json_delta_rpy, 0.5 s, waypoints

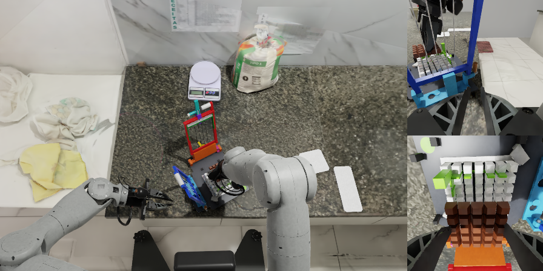R 457 -84 93, 30 16 -94, -46 89 0, 68. L 330 110 112, -3 -92 -38, -100 4 0, 19. Camera 8 12 1236, 47 -2 -88, -2 -100 2

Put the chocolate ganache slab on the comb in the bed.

{"right": {"position": {"x": -9.4, "y": 5.7, "z": -9.7}, "rotation": {"roll": -0.1, "pitch": -0.1, "yaw": 0.8}, "grip": 0.74}, "left": {"position": {"x": -0.1, "y": 0.1, "z": 0.1}, "rotation": {"roll": 0.0, "pitch": -0.1, "yaw": 0.1}}}
